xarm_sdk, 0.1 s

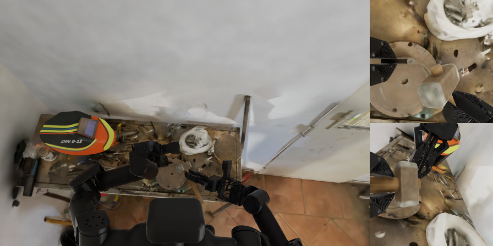R 318 -44 94, 35 84 -41, 39 -53 -75, 26. L 372 79 75, 2 -27 -96, -99 -15 2, 7. Camera 50 -25 1282, 41 2 -91, 7 -100 2
right.set_servo_cartesian([318.2, -44.0, 94.5, -118.7, -30.8, -6.7])
right.set_gripper_position(211)
left.set_servo_cartesian([371.9, 78.8, 74.9, 178.9, -15.4, -80.8])
left.set_gripper_position(60)

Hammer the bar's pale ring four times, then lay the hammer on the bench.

right.set_servo_cartesian([328.1, -76.2, 89.9, -131.5, -38.6, 4.0])
right.set_gripper_position(0)
left.set_servo_cartesian([416.2, 45.9, 94.3, 179.9, -15.5, -83.0])
left.set_gripper_position(0)
